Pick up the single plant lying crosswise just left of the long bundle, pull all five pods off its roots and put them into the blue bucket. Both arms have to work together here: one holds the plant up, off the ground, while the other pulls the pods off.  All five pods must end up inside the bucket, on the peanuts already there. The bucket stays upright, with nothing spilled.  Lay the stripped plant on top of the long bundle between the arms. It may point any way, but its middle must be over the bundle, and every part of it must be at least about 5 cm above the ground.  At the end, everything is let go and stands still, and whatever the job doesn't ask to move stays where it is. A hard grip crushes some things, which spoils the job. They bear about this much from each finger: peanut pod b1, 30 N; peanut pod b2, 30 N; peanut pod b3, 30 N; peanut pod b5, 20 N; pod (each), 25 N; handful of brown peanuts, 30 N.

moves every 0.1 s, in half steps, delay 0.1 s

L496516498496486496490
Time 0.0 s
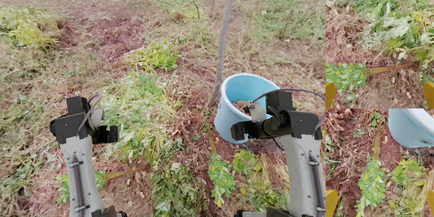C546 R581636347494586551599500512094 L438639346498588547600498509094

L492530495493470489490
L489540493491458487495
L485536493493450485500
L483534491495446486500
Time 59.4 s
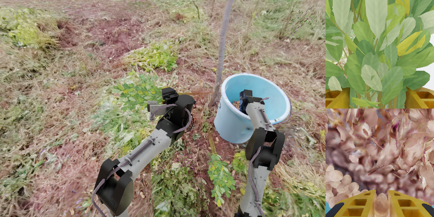C546 R605693403506596528577514438012 L500622391463507592501400508048

hold
hold
hold
R500496500500500500535
R500492500500500500535
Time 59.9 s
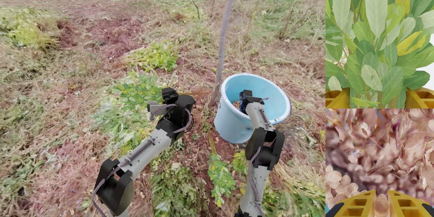C546 R605693403506596528577514437028 L500622391463507592501400508048

R502462506510500497518
R505432512520500496500
R509394519535500493500
R508356521547500490500
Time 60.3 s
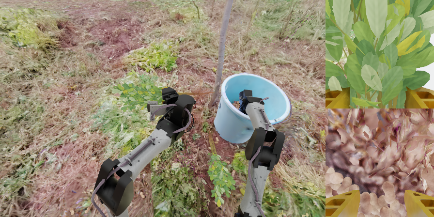C546 R606691405507594533577516438046 L500622391463507592501400508048

R509330515553500488500
R509330509553500488500
R510346505549500490500
R512360503545500490500
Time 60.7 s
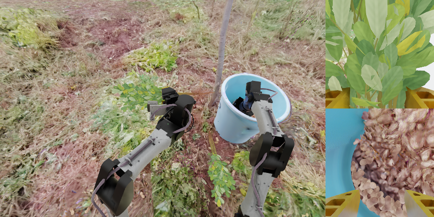C546 R607666411513579560578529445046 L500622391463507592501400508048

R508368499543498489500
R504368494543498489500
R495372486545498490500
R488376479547498490500
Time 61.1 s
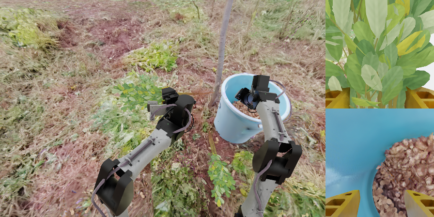C546 R608647414517561578580538453046 L500622391463507592501400508048

R473390466543494487500
R459400459539492487500
R438412445528480482500
R419420435520470476500
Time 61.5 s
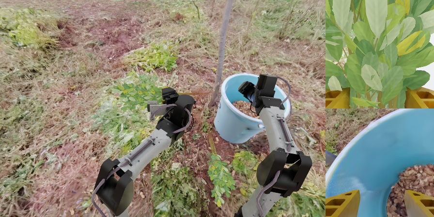C546 R605632411518541590583542464046 L500622391463507592501400508048

R413434433516466473500
R413446433516466473500
R415460435514468475500
R415472435510468477500
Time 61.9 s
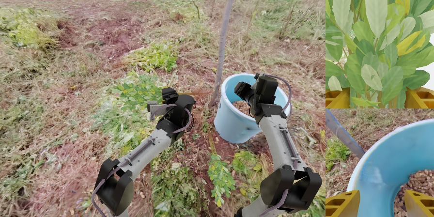C546 R593624401510532594592534479046 L500622391463507592501400508048

R415476433510470479500
R415476433512470479500
R415476431514472479500
R417478431514472479500
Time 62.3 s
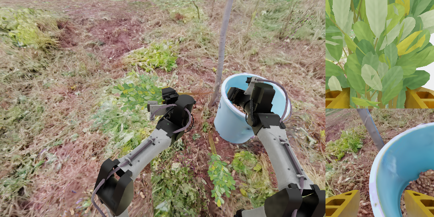C546 R581622393500527596596526492046 L500622391463507592501400508048

R419480431512472479500
R421476437512474479500
R418472441512474479500
R420472443512474479500
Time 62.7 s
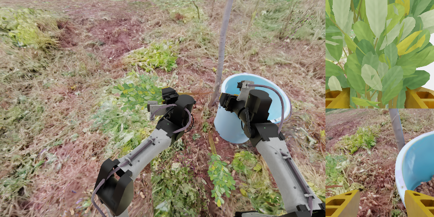C546 R567618384488522597598518508046 L500622391463507592501400508048

R412460449514472475500
R403450454514470471500
R404440470517468469500
R413416487520470472500
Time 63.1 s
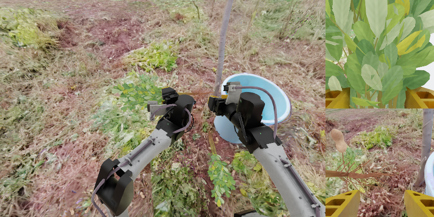C546 R551614378474520595597506525046 L500622391463507592501400508048

R432432519518480479500
R447458538511488485500
R467482533507494491500
R479484530506496495500
